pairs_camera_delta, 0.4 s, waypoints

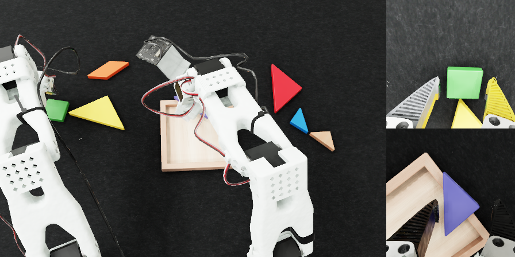R 4 -46 591, -14 19 97, 53 -82 23, 44. L -231 -32 578, -5 39 92, 15 -91 39, 39. Camera 540, 3 -43 -90

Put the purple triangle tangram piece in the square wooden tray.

R: rotation rx=-0.1 ry=+0.0 rz=+0.0 grip=-9 | L: position x=+2 y=-2 z=-1 rotation rx=+0.0 ry=+0.0 rz=-0.1 grip=-1
